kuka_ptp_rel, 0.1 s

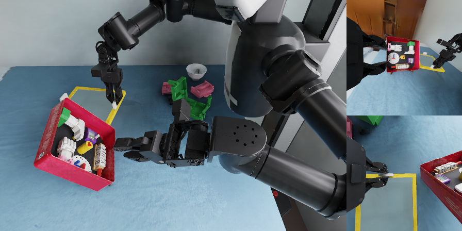R joints -101 -16 108 -66 -47 49 56, 574 -69 83, 3 18 -98, 99 -16 0, 10. L joints 56 66 55 -142 1 20 -31, 462 320 225, 80 -32 -51, -56 -10 -82, 40. Camera 315 703 724, -1 -73 -68, -100 1 0

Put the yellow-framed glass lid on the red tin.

R: PTP_REL {A1 -2.85, A2 -3.65, A3 0.56, A4 -3.89, A5 1.63, A6 -3.00, A7 1.54}
R: GRIP(0.0)
L: GRIP(39.7)
